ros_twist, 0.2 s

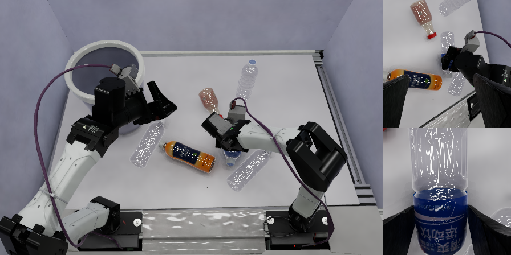R 285 -119 40, 58 -26 -78, -23 -96 14, 65. L 273 125 293, 70 -57 -44, -21 -75 63, 86. Camera -168 46 964, 49 -1 -87, -1 -100 0

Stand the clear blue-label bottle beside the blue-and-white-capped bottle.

right_twist: {linear: {x: 0.002, y: 0.003, z: 0.116}, angular: {x: 0.02, y: 0.04, z: -0.05}}
right_gripper: {position: 0.050}
left_twist: {linear: {x: 0.065, y: -0.032, z: -0.045}, angular: {x: 0.20, y: 0.33, z: 0.24}}
left_gripper: {position: 0.086}
